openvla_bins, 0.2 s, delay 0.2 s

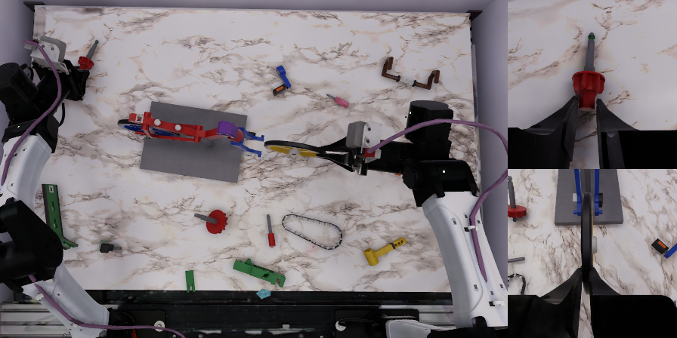R 138 -35 687, -93 -14 33, 17 -98 6, 10. L -423 -242 840, 20 -82 54, 97 24 0, 16. Camera 853, 1 -8 -100

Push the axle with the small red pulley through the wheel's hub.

128 128 128 128 128 128 0 129 127 116 128 128 128 0
